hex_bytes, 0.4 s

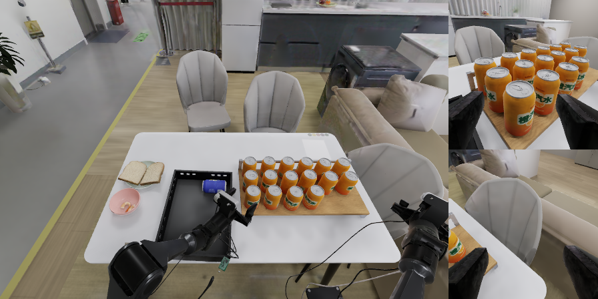R 623 604 321, 67 44 60, 68 -4 -73, 83. L 79 700 430, 64 17 75, 76 0 -65, 83. Camera 895, 1 71 70, 100 -1 0

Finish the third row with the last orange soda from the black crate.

80080080080080080001A8C68047807F9818800000
